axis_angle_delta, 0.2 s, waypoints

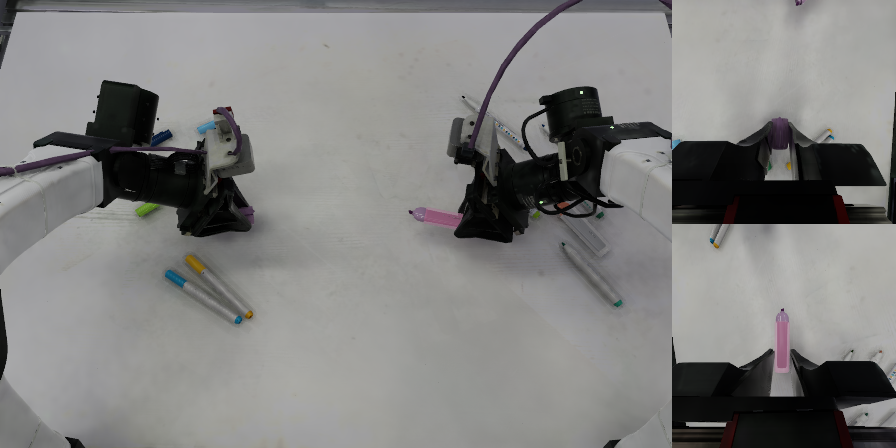R 338 -159 72, 8 76 -65, 97 -22 -14, 22. L 342 131 72, 9 -82 -57, -97 -19 12, 25. Camera 4 1 802, 41 1 -91, 1 -100 -1

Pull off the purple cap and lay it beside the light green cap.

right position: 1.5 -3.1 -0.5; rotation: 0.02 -0.38 -0.92 14.0; gripper: 0.0
left position: -0.4 4.2 0.0; rotation: -0.11 -0.45 0.89 8.9; gripper: 0.0
